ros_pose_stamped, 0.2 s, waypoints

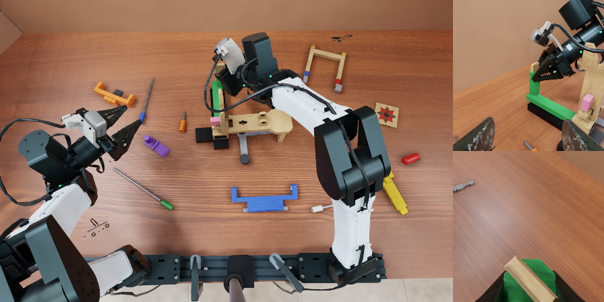R 523 40 100, 52 60 -61, 75 -66 -1, 30. L 338 249 204, 70 -71 -6, -71 -70 -2, 50. Camera 62 30 787, 31 0 -95, -1 -100 0
right_pose: {position: {x: 0.5228, y: 0.0400, z: 0.1002}, orientation: {x: -0.819, y: -0.369, z: -0.399, w: 0.185}}
right_gripper: {position: 0.0297}
left_pose: {position: {x: 0.3376, y: 0.2491, z: 0.2043}, orientation: {x: 0.670, y: -0.286, z: 0.635, w: 0.257}}
left_gripper: {position: 0.0496}

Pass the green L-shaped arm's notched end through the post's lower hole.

right_pose: {position: {x: 0.5156, y: 0.0391, z: 0.1012}, orientation: {x: -0.818, y: -0.371, z: -0.401, w: 0.181}}
right_gripper: {position: 0.0186}
left_pose: {position: {x: 0.3374, y: 0.2488, z: 0.2043}, orientation: {x: 0.670, y: -0.286, z: 0.635, w: 0.257}}
left_gripper: {position: 0.0498}
